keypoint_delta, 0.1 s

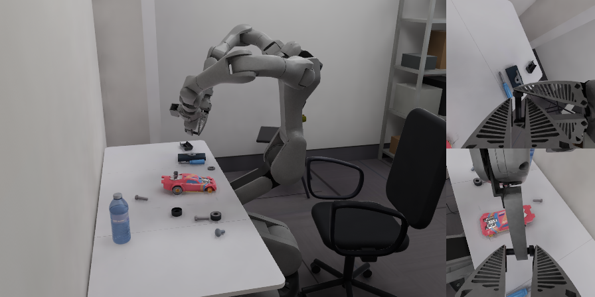R -146 599 1890, -27 85 -45, -95 -18 24, 55. L -150 597 1881, -5 67 74, 28 -70 65, 25. Camera 829, 0 34 94, 100 0 0

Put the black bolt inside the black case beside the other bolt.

R500500500492498501508501498 L501482481501498503499504497
